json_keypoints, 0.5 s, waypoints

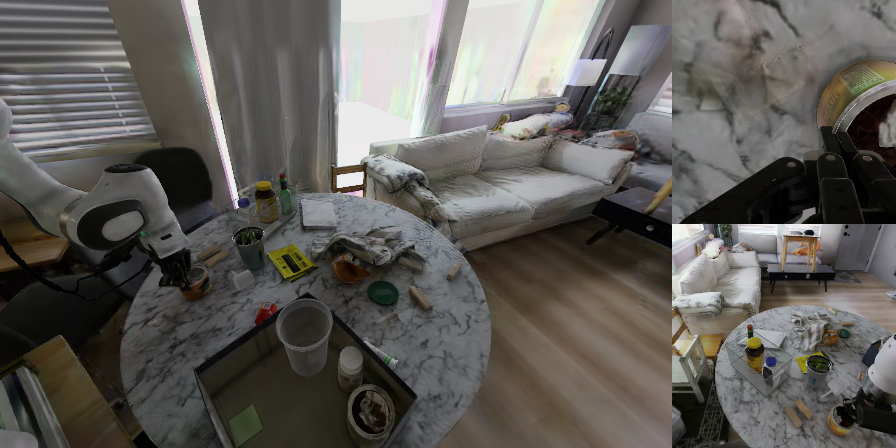R 396 92 61, 0 1 -100, 77 63 1, 4. Camera 240 -518 606, 67 47 -57, 58 -82 0
{"arm": {"points": [396.1, 90.9, 181.2, 387.1, 84.1, 61.1, 405.8, 99.5, 61.3]}}

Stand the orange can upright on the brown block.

{"arm": {"points": [415.1, 105.3, 213.9, 406.6, 99.8, 94.0, 423.0, 111.7, 93.9]}}
